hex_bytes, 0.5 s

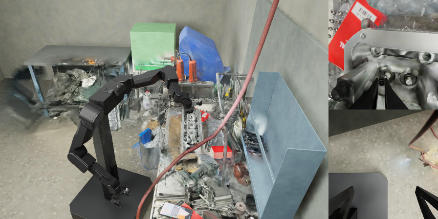R -289 1542 1097, 41 90 -17, -37 0 -93, 99. L 200 1092 1540, 28 94 21, 3 21 -98, 10. Base. Camera 1214, 0 56 83, 100 0 0

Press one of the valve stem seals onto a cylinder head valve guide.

80080080080080080001C83E83D7BB7AA82C7E4F3B800800803
